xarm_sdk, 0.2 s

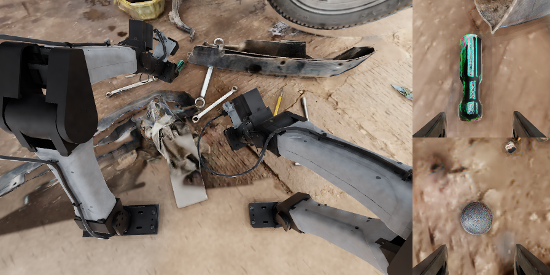R 254 -112 56, 32 16 -93, 45 -89 1, 54. L 517 115 61, 51 -32 -80, -53 -85 1, 53. Camera 55 1 598, 33 -3 -94, -3 -100 2
right.set_servo_cartesian([253.6, -111.6, 56.1, 179.6, -21.0, 27.0])
right.set_gripper_position(471)
left.set_servo_cartesian([516.5, 114.7, 60.6, 179.6, -37.2, -31.7])
left.set_gripper_position(457)

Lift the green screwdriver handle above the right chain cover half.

right.set_servo_cartesian([259.5, -105.5, 41.0, 180.1, -21.2, 26.4])
right.set_gripper_position(429)
left.set_servo_cartesian([529.0, 118.8, 39.8, 179.7, -40.4, -31.7])
left.set_gripper_position(454)
